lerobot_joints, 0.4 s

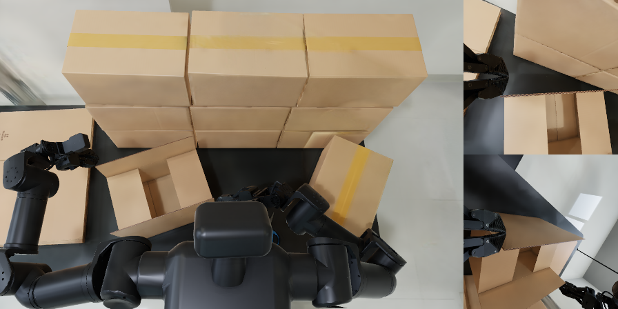R joints -1 -47 38 -138 14 15 55, 233 37 291, -1 80 -60, 86 31 40, 0. L joints 19 66 23 -101 1 17 -75, 400 480 294, 27 -31 -91, -93 -34 -16, 0. Camera -10 5 1444, 35 -2 -94, 0 -100 2
{"right_j1.pos": -1.0, "right_j2.pos": -46.5, "right_j3.pos": 38.3, "right_j4.pos": -138.2, "right_j5.pos": 14.0, "right_j6.pos": 15.3, "right_j7.pos": 54.5, "right_grip.pos": 0, "left_j1.pos": 19.4, "left_j2.pos": 66.2, "left_j3.pos": 23.5, "left_j4.pos": -101.3, "left_j5.pos": 0.9, "left_j6.pos": 16.9, "left_j7.pos": -74.5, "left_grip.pos": 0}

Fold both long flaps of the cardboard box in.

{"right_j1.pos": -4.2, "right_j2.pos": -42.7, "right_j3.pos": 40.8, "right_j4.pos": -136.5, "right_j5.pos": 15.5, "right_j6.pos": 17.4, "right_j7.pos": 56.3, "right_grip.pos": 0, "left_j1.pos": 22.3, "left_j2.pos": 64.4, "left_j3.pos": 26.2, "left_j4.pos": -106.9, "left_j5.pos": -0.5, "left_j6.pos": 20.5, "left_j7.pos": -75.1, "left_grip.pos": 0}
